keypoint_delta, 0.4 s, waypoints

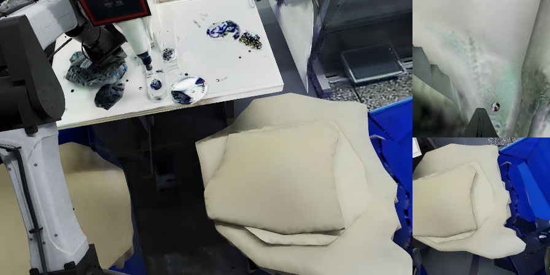R 306 247 162, 8 88 47, 98 1 -18, 98. L -281 538 560, 15 89 43, 85 -33 40, 0. Camera 568, -9 88 47, 100 10 0

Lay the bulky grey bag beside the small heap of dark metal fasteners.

R500500500 L507512509509490513501495512
